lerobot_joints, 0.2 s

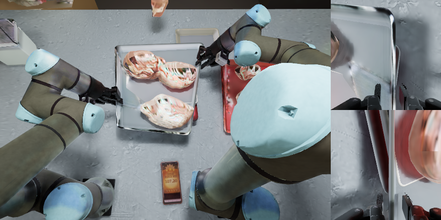R joints 76 -74 106 -122 -63 -2, 590 -168 133, 10 45 -89, 17 87 46, 30. L joints 74 -102 136 -136 -112 -26, 378 207 147, 7 -40 -91, -11 91 -41, 29. Camera 80 -11 767, 39 1 -92, 1 -100 -1
{"right_j1.pos": 75.9, "right_j2.pos": -74.0, "right_j3.pos": 106.0, "right_j4.pos": -121.8, "right_j5.pos": -63.0, "right_j6.pos": -2.3, "right_grip.pos": 35, "left_j1.pos": 73.6, "left_j2.pos": -101.8, "left_j3.pos": 136.0, "left_j4.pos": -136.3, "left_j5.pos": -112.0, "left_j6.pos": -25.8, "left_grip.pos": 33}

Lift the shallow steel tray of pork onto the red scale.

{"right_j1.pos": 75.2, "right_j2.pos": -75.2, "right_j3.pos": 105.2, "right_j4.pos": -119.4, "right_j5.pos": -63.1, "right_j6.pos": -3.1, "right_grip.pos": 34, "left_j1.pos": 74.5, "left_j2.pos": -103.6, "left_j3.pos": 134.7, "left_j4.pos": -132.8, "left_j5.pos": -112.2, "left_j6.pos": -24.8, "left_grip.pos": 34}
